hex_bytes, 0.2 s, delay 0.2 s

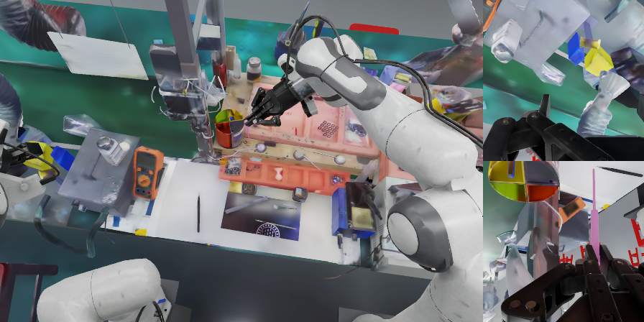R 22 848 531, -74 62 -25, 31 -2 -95, 10. L -519 712 336, -20 89 41, -90 0 -44, 87. Camera 1136, 0 90 43, 100 0 0

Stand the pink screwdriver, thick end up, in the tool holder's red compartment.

80E77981486177182EFFF800800800800800800012
